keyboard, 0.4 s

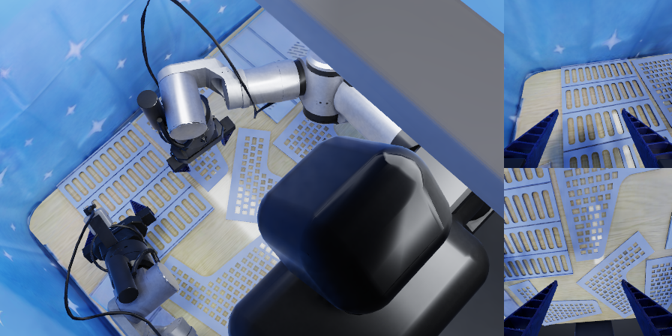R -108 1011 312, 0 100 0, 78 0 62, 99. L -322 1046 177, -45 59 67, 82 -2 57, 103. Camera 1156, 0 96 27, 100 0 0

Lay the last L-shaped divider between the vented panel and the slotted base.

esc
